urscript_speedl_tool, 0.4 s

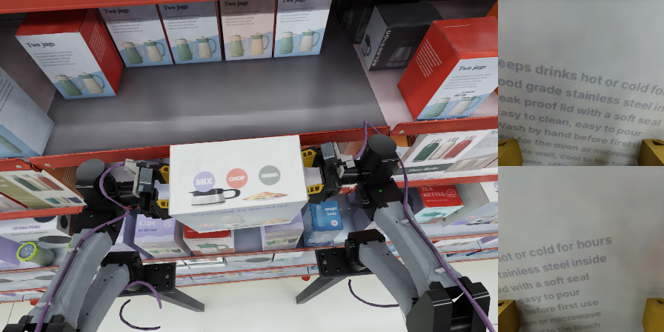R 103 579 315, -100 0 -7, -7 -3 100, 68. L -166 592 288, 100 1 8, 8 -1 -100, 65. Camera 840, -1 86 51, 100 2 0

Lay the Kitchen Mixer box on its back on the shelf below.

speedl(in_tool([-0.104, -0.020, 0.002, 0.03, -0.01, -0.06]), a=5) # right
rq_move(69) # right
speedl(in_tool([-0.110, 0.011, -0.004, 0.02, -0.02, 0.06]), a=5) # left
rq_move(73) # left
